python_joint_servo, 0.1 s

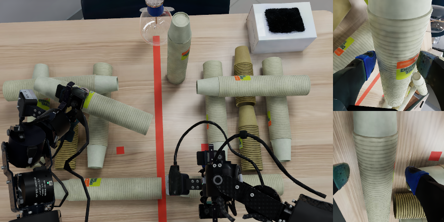R joints 24 37 -67 95 23 30 -68, 192 -112 45, 5 0 -100, 100 -3 5, 71. L joints -14 -9 -9 80 -61 32 50, 385 168 127, 65 -31 -70, 58 -40 71, 51. Camera 131 -12 818, 31 -2 -95, -5 -100 0
right.servo_j([0.414, 0.648, -1.170, 1.666, 0.393, 0.520, -1.194])
right.gripper.move(0.071)
left.servo_j([-0.250, -0.154, -0.152, 1.388, -1.070, 0.563, 0.872])
left.gripper.move(0.051)

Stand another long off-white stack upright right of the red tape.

right.servo_j([0.428, 0.619, -1.217, 1.574, 0.363, 0.508, -1.122])
right.gripper.move(0.068)
left.servo_j([-0.267, -0.188, -0.016, 1.429, -0.970, 0.433, 0.839])
left.gripper.move(0.040)
